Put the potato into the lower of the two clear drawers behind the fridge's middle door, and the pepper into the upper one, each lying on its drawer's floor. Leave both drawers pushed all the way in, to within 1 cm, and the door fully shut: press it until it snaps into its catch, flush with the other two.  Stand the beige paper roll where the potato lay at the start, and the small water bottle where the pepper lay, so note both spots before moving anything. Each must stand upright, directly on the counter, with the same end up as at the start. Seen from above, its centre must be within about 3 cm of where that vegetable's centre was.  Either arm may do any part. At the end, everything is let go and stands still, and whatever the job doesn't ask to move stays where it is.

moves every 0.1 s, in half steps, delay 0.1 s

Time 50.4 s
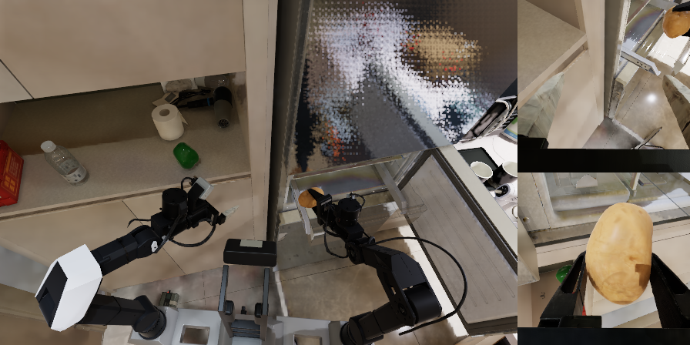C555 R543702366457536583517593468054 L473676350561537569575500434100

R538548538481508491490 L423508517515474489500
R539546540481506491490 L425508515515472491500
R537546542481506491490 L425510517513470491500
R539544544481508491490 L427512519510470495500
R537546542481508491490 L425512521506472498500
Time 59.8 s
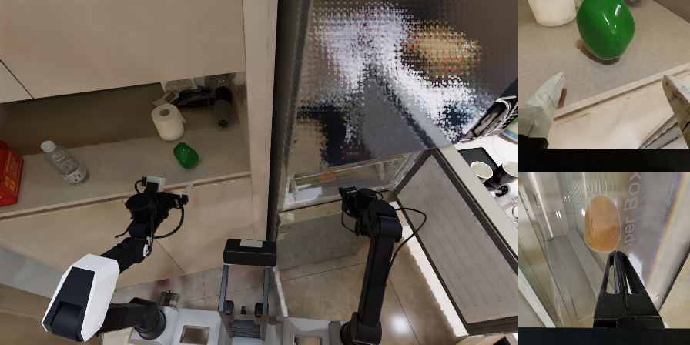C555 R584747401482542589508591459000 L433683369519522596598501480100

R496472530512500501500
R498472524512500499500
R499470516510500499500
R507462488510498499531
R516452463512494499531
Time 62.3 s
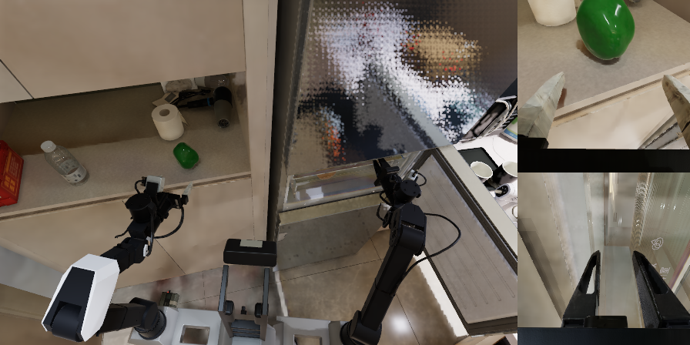C555 R607700404481494598499600505031 L433683369519522596598501480100

R498490500
R500496500
hold
hold
hold
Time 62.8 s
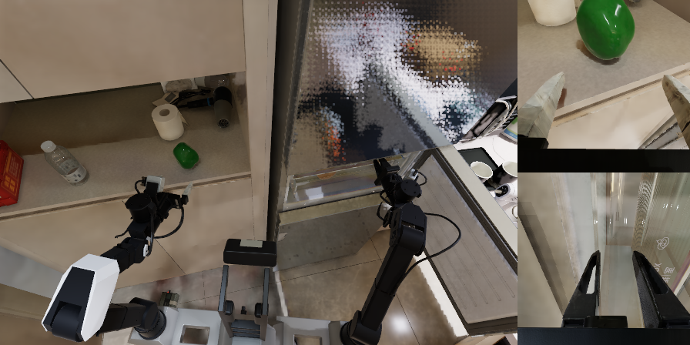C555 R607698404480493598499600507031 L433683369519522596598501480100

R495494520510502503500 L504506524
R490490539518502505500 L505510550
R487486543514500501500 L508518564
R492492537 L506518566498498500500
R496490528 L508516564
R496488524 L508516566
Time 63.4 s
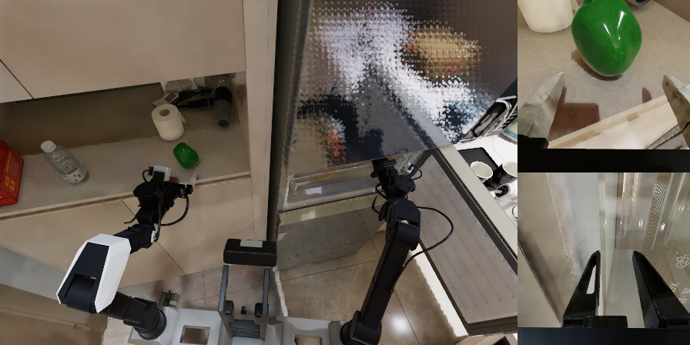C555 R605695412481485597497599514031 L435685380519522596598501480100

R495498522 L508516566
R495496522 L508516566
R497498516 L507512554
R499498508 L505510542
R498496504502500500469 L504506530
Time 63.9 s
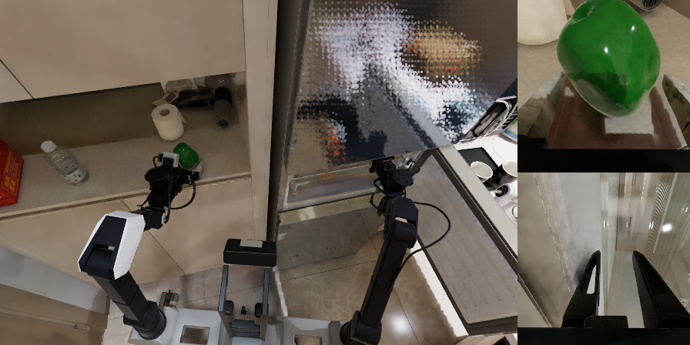C555 R605695416481486597496599514031 L437689394519523596598501481100

R498494504502500500469 L504504524
R498502502500500500482 L501502516
R498502502500500500481 L501502512
R498500502500500500481 L498500506
hold
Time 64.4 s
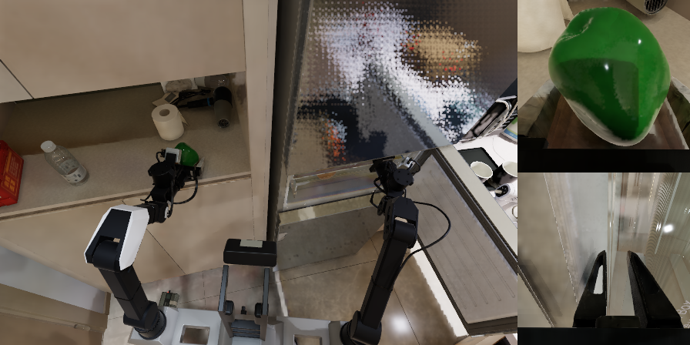C555 R605694416481484597497599515020 L438689399519522596598501481100

R500498494 L498502502500498500460
R501498486 L498502502500498500460
R506502472496500500490 L500502500500500500460
R509504459492500499490 L500500500500500500460
R511502445490498499490 L500500500500500500460
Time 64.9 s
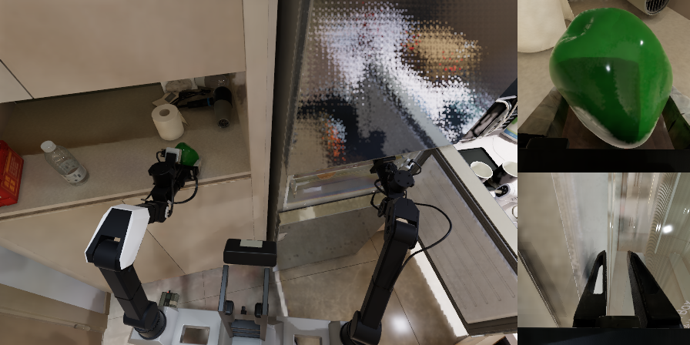C555 R605694413481485597497599515020 L438690399518522596598501481080

R512502435488498497490 L500500500500500500460
R515502427488500497490 L500488498
R515502425488500497490 L500476496
R515502425488500499490 L500472494
R515502425488500499490 L500468494
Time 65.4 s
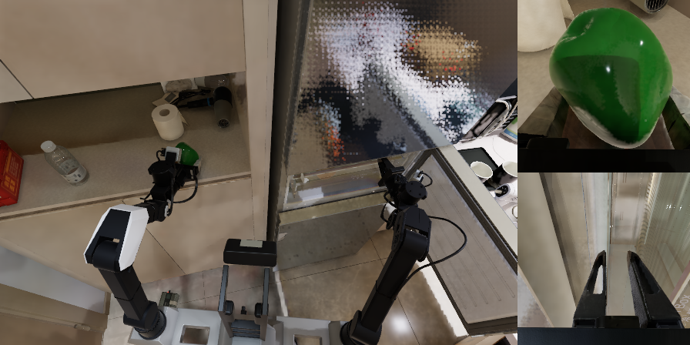C555 R608694400481493598499600507021 L438689399518524595598501481080

R515502425488500499490 L500474496
R515502425490500499490 L500480498
R515502425492500499490 L500480498
R517502425494500498490 L500480498
R517502425494500498490 L500482498
